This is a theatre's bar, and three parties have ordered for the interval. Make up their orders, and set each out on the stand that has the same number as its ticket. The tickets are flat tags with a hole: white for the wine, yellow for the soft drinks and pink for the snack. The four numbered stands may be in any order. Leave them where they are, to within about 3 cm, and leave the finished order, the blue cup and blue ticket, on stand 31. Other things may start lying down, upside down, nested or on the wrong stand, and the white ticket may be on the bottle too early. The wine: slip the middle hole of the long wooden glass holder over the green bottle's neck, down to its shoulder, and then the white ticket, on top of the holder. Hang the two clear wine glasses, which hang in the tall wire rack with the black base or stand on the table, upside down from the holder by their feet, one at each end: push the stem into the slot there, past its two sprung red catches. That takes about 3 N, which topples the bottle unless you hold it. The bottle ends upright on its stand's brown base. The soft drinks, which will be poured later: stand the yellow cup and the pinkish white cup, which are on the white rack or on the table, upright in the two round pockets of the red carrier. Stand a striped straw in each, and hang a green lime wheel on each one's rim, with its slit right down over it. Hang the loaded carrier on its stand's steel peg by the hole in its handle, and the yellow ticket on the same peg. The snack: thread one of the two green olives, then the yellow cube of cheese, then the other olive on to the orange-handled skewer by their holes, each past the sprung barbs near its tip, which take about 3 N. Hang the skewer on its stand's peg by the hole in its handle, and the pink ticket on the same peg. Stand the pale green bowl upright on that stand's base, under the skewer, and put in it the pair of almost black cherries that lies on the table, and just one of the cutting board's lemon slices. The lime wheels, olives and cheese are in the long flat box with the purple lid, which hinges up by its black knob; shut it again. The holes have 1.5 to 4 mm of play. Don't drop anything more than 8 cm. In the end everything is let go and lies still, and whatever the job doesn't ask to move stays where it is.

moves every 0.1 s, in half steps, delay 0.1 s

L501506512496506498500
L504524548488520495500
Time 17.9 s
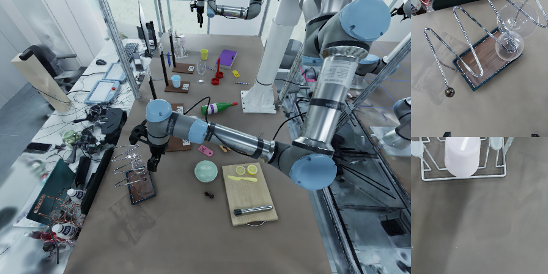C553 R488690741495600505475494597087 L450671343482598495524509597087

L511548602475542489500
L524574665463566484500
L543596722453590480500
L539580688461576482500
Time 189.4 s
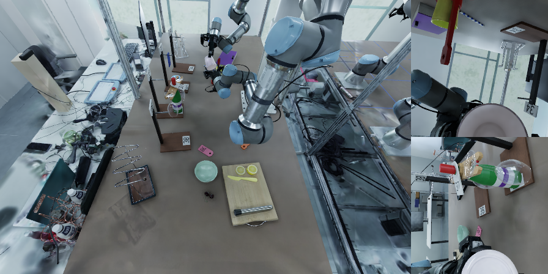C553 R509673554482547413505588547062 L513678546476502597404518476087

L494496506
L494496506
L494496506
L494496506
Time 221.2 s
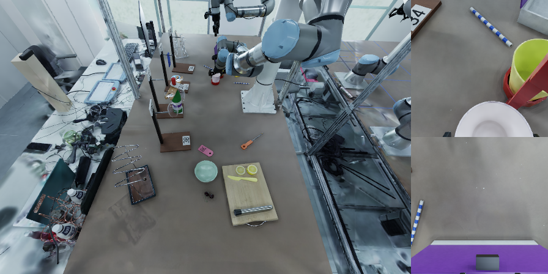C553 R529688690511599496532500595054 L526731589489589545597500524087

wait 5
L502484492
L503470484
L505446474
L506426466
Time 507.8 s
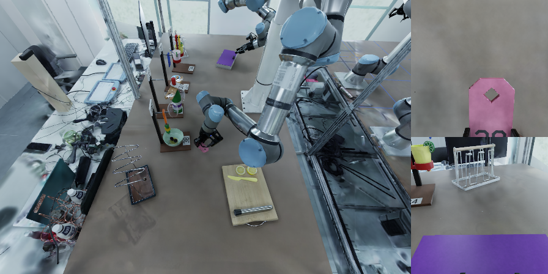C553 R576717673419551529534500594054 L493729407472596504427481435047

L420488498448568537490
L418482500442572537490
L416474502434574537490
L416466506428576538490
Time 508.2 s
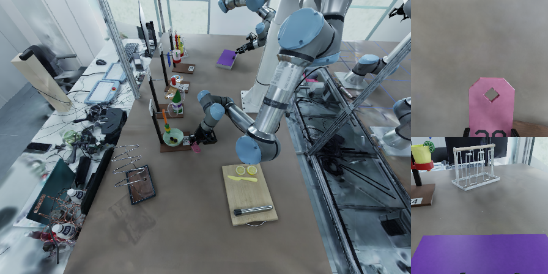C553 R576717673419551529534500594054 L483728407457590495417458464047

L416458510422576536490
L421450514418576534490
L425442520413574532490
L429436524409570530490
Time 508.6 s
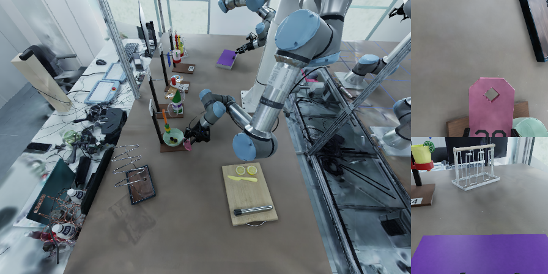C553 R576717673419551529534500594054 L472723407438577483421440512047

L435428529407566531490
L442424533405562529490
L450420539405558527490
L458418542407552525490
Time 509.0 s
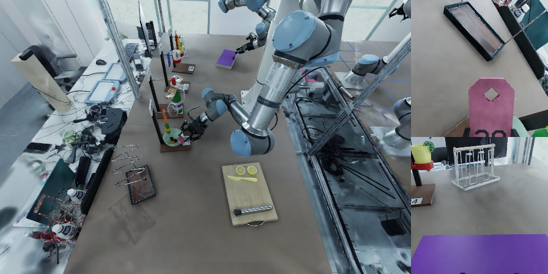C553 R576717673419551529534500594054 L465716410425562477436442551047

L466416544409546524490
L472418545411542522490
L478420545417536520490
L484424545423530518490
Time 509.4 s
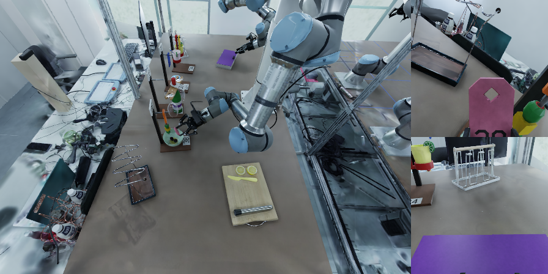C553 R576717673419551529534500594054 L460706415414544473455462581047

L488430543429524518490
L494438540439520515490
L496446536447516513490
L497456530458512510490
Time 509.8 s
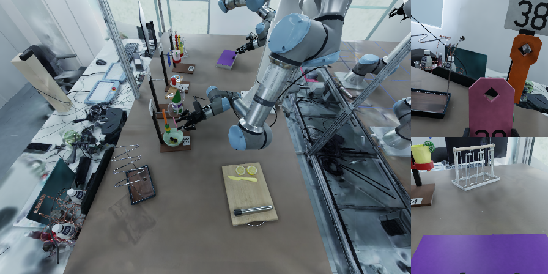C553 R576717673419551529534500594054 L459697420409529472467486593047

L499468522470508507490
L499480514480506505490
L500488508488502503490
L500494504494502500490
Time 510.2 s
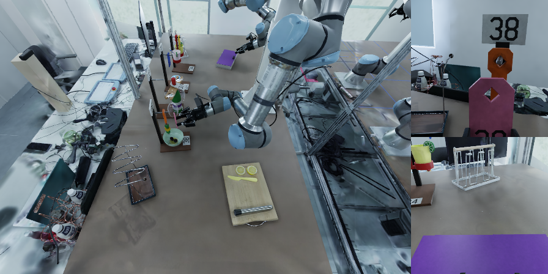C553 R576717673419551529534500594054 L459693423406522472471498596047

L500496502
hold
hold
hold
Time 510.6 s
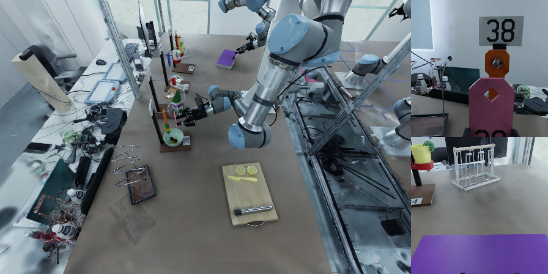C553 R576717673419551529534500594054 L459693423406521472472500596047

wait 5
L488480499
L478462497
L472456497
L470458499
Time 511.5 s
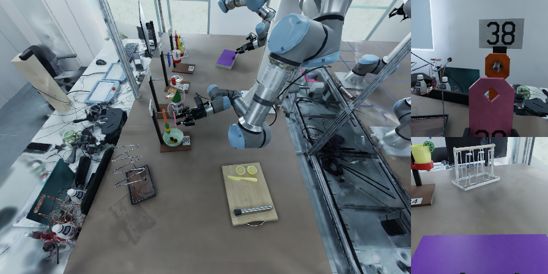C553 R576717673419551529534500594054 L458691423406521472472500596047

L472468501
L478480501
L482488501
L486494503
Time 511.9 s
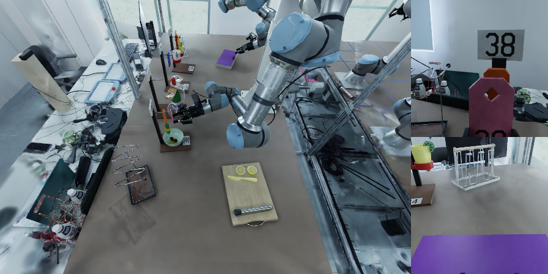C553 R576717673419551529534500594054 L454687423406521472472500596047

L488496503
L488498503
L490500500
L490500500
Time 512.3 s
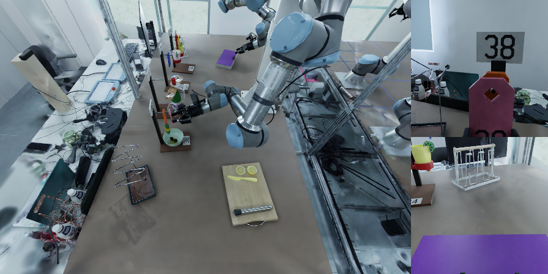C553 R576717673419551529534500594054 L453686423406521472472500596047

L490500500
L490500502
L490500502
L492500502
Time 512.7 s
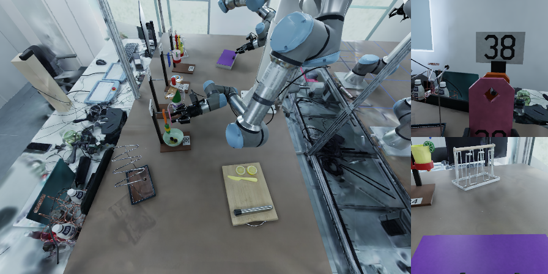C553 R576717673419551529534500594054 L452686422406521472472500596047

L492500502
L492500502
L492500500
L492500500
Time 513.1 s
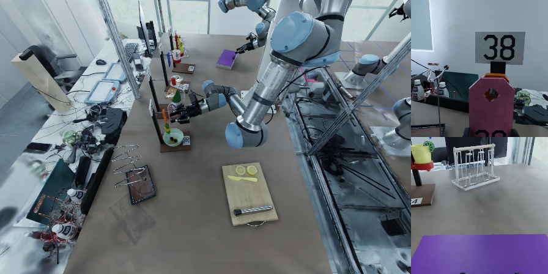C553 R576717673419551529534500594054 L451686422406521472472500596047

L492500500
L494502502
L496502502
hold
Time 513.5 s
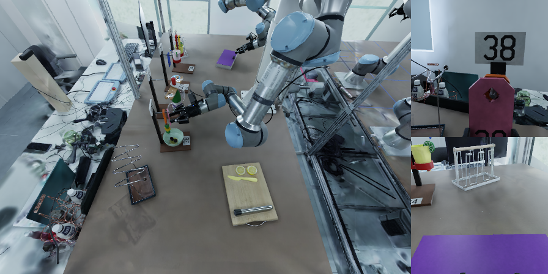C553 R576717673419551529534500594054 L450686422406521472472500596047

hold
L498500502
L496500502
L494500502
L492502500
L492502500
L492502498
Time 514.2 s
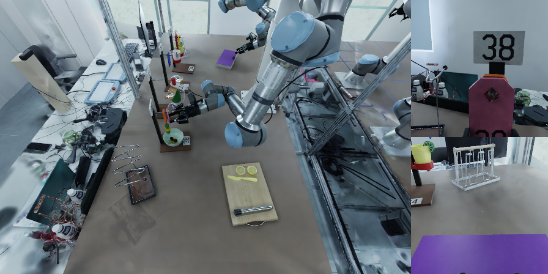C553 R576717673419551529534500594054 L449686423406521472472500596047

L492502498
L494502498
L496500500500502500516
L498500500500502500516
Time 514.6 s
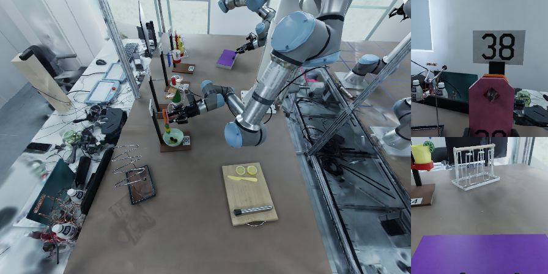C553 R576717673419551529534500594054 L448687422406521472472500596047

L498500500500502500516
L500500500500500500516
L500500498500500500515
hold
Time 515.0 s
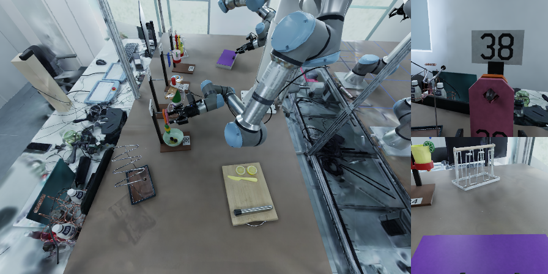C553 R576717673419551529534500594054 L448687423406521473473500596063

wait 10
L528496509
L587486526
L644472541
L656466546
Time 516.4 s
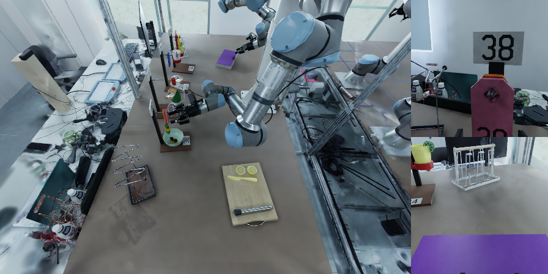C553 R576717673419551529534500594054 L452686423406521473472500596063

L624470536
L581478526
L545486514
L522494507
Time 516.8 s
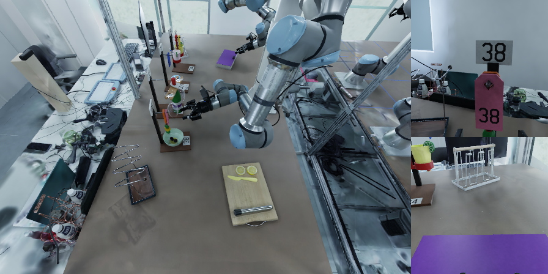C553 R576717673419551529534500594054 L467682428406521473472500596063

L510498504
L506500502
hold
hold
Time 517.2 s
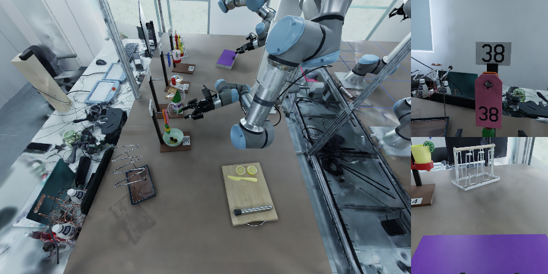C553 R576717673419551529534500594054 L469682428406521473472500596063

hold
hold
hold
hold
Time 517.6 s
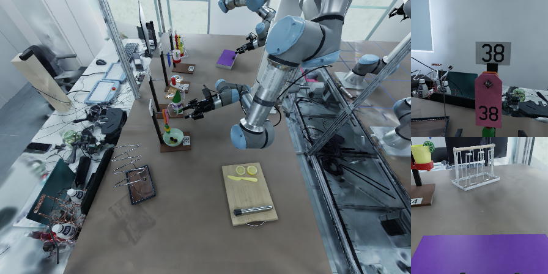C553 R576717673419551529534500594054 L469682428406521473472500596063

hold
hold
hold
hold
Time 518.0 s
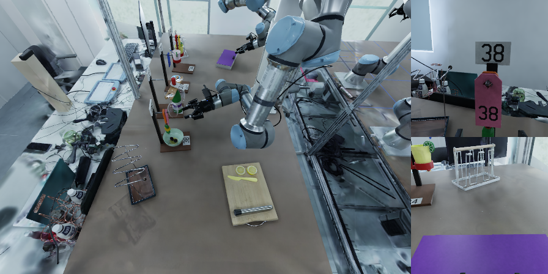C553 R576717673419551529534500594054 L469682428406521473473500596063

hold
hold
hold
hold
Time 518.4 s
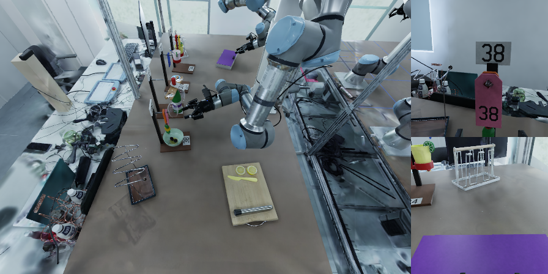C553 R576717673419551529534500594054 L469682428406521473472500596063

done
